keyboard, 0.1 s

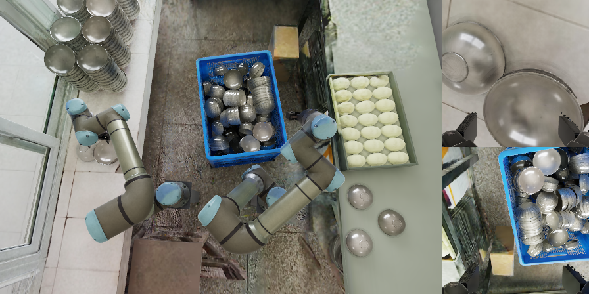R 330 1006 382, 5 87 49, -100 3 5, 88. L -663 1189 291, -15 95 -29, 94 22 25, 87. Camera 1314, -3 97 22, 100 3 0

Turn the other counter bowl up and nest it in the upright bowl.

L> a12 f2 s4 i1 e2 l2
